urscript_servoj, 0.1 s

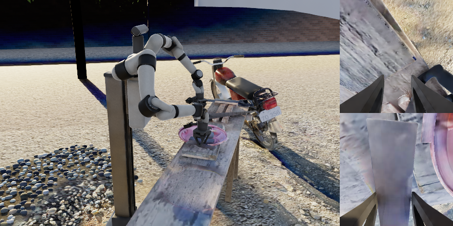R joints -26 46 -54 -115 -53 -15 -80, 396 -72 112, -1 0 -100, 37 93 0, 42. L joints -56 78 -87 -86 -38 -29 -31, 324 419 126, 0 -2 -100, -72 69 -1, 33. Torso joints 709. Base. Camera 534 -1590 845, -19 92 -34, 98 20 0
servoj([-0.4523, 0.7955, -0.9507, -2.0136, -0.9310, -0.2647, -1.4000]) # right
rq_move(137) # right
servoj([-0.9710, 1.3581, -1.5104, -1.5002, -0.6714, -0.5073, -0.5404]) # left
rq_move(160) # left
set_torso([0.709])
set_base([0.000, 0.000, 0.0000])

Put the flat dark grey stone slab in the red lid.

servoj([-0.4555, 0.7057, -0.9793, -1.9881, -0.9565, -0.2646, -1.4371]) # right
rq_move(184) # right
servoj([-0.9583, 1.3726, -1.5023, -1.4719, -0.6274, -0.4979, -0.5404]) # left
rq_move(158) # left
set_base([0.000, 0.000, 0.0004])
